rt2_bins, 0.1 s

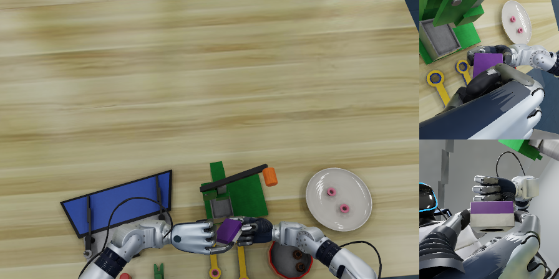R 236 -7 166, -20 65 73, 32 75 -58, 46, tips 15 67 138, 16 126 135, -1 78 86, -15 79 84, -29 84 78. L 209 37 203, 19 -66 -72, -32 -74 59, 58, tips -10 64 136, -14 138 132, 4 82 83, 18 84 81, 32 88 73. Camera 71 45 1030, 43 0 -90, -5 -100 -2

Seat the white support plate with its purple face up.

0 128 128 128 128 128 128 255 128 128 128 128 128 128 128 128 128 128 128 128 128 128 128 128 127 126 128 128 128 83 128 128 128 128 128 128 128 128 128 128 128 128 128 128 128
